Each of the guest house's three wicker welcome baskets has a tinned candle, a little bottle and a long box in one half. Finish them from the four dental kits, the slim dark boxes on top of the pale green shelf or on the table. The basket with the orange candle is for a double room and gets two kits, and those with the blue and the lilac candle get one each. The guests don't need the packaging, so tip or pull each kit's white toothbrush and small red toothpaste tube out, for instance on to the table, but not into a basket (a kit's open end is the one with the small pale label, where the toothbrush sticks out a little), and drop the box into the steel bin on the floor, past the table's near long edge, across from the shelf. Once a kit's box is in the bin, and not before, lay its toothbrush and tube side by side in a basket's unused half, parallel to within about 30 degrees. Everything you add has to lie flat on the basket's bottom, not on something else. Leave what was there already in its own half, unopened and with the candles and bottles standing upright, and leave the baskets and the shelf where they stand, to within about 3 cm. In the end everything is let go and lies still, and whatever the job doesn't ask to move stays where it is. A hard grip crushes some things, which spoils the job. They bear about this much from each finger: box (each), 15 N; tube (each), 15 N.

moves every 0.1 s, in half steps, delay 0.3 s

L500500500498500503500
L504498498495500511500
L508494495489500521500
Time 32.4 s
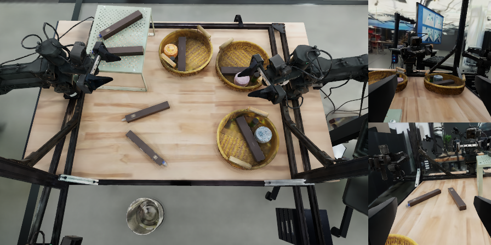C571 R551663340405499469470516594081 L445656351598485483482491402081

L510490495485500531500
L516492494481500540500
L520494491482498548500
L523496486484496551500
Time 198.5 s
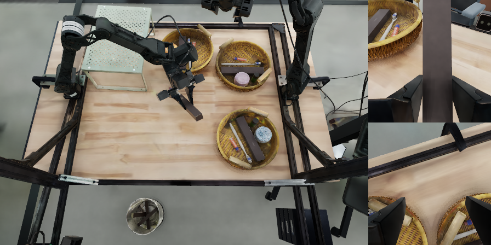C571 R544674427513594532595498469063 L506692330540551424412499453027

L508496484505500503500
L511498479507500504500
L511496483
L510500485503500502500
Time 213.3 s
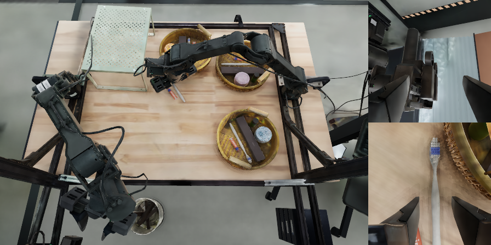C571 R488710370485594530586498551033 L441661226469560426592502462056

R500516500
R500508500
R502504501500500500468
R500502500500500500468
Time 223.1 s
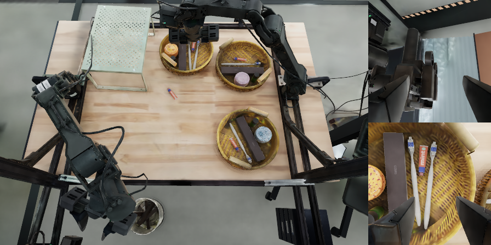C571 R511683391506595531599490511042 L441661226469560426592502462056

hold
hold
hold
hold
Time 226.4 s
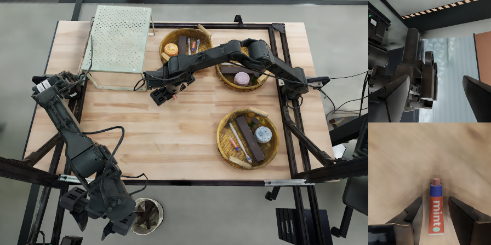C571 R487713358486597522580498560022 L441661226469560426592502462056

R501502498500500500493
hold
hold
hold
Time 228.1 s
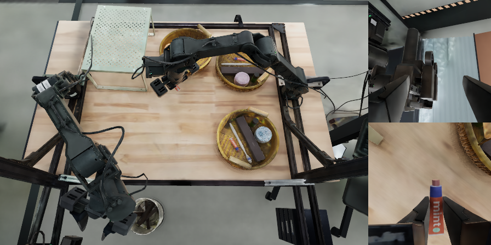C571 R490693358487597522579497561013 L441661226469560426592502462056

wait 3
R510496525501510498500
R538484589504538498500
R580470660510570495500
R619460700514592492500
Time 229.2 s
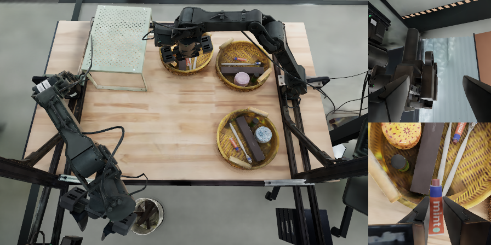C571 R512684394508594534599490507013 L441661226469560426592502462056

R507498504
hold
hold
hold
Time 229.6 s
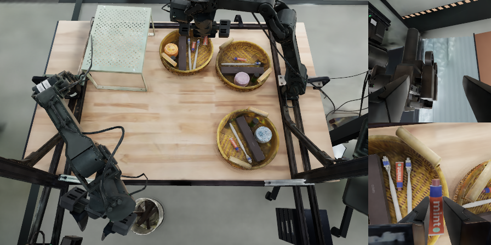C571 R523680405517592536598488484013 L441661226469560426592502462056

hold
R498522499496500500500
R497544498490500501500
R495564497486502503500
R494572498485502502500
R489572495488500500500
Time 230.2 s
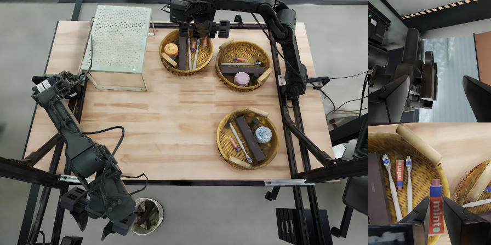C571 R523684405517593533598487484013 L441661226469560426592502462056

R486568496493500500500
R489562498
R496558500
R498546499
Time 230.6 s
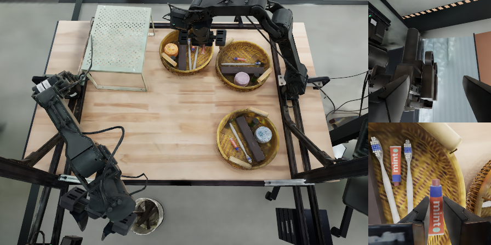C571 R522698405517595525598487484013 L441661226469560426592502462056

R500538500
R498526499
R500520500
R500510500500500500514
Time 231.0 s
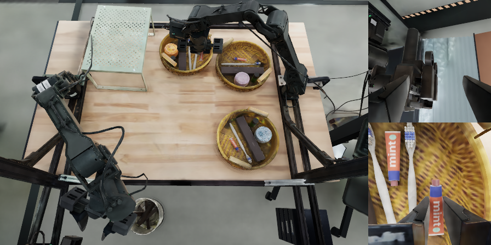C571 R521708405517595525598487484013 L441661226469560426592502462056

R500504500500500500506
hold
hold
hold
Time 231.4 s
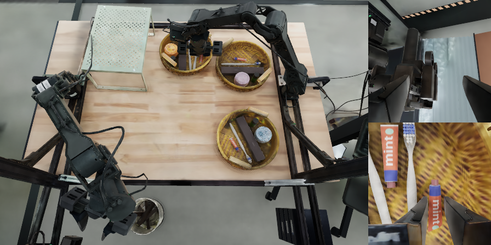C571 R521710405517595525598487484022 L441661226469560426592502462056

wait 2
R500492500
R500480500
R500460500
R500446500
R498438499499500502540
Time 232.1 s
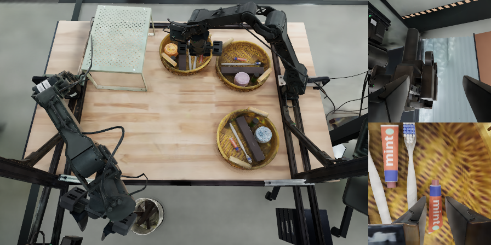C571 R521709405516595525598487484019 L441661226469560426592502462056

R500436500500500500540
R500434500500500500532
R500434500500500500513
R500434500
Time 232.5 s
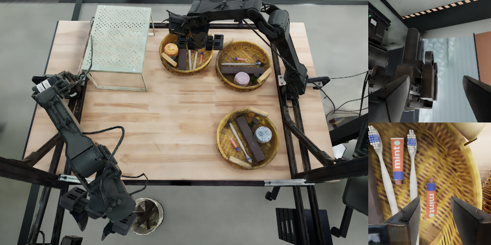C571 R521698405516596525598488484050 L441661226469560426592502462056

R500434500
R500462500
R501488498
hold
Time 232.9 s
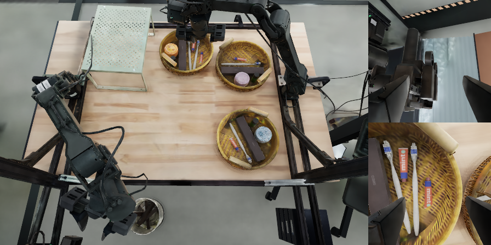C571 R520685405516596525598488484063 L441661226469560426592502462056

hold
hold
hold
hold
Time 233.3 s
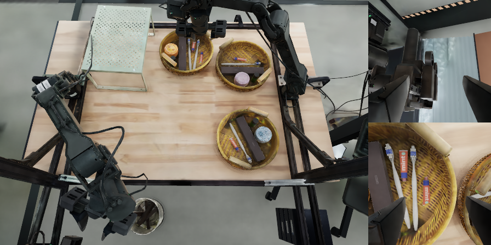C571 R521683405517596524598487484063 L441661226469560426592502462056

hold
hold
hold
hold
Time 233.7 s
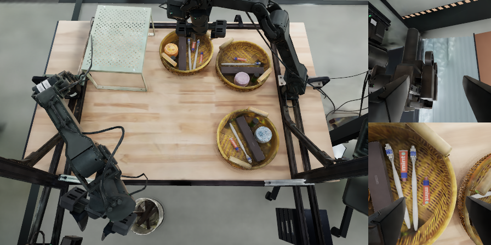C571 R521683405517596524598487484063 L441661226469560426592502462056

hold
hold
hold
hold
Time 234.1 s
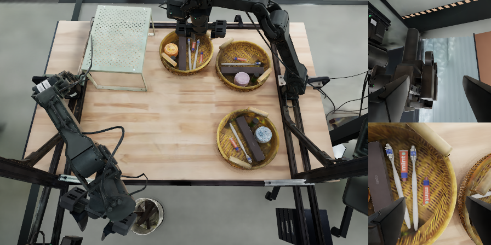C571 R520683405517596524598487484063 L441661226469560426592502462056

done
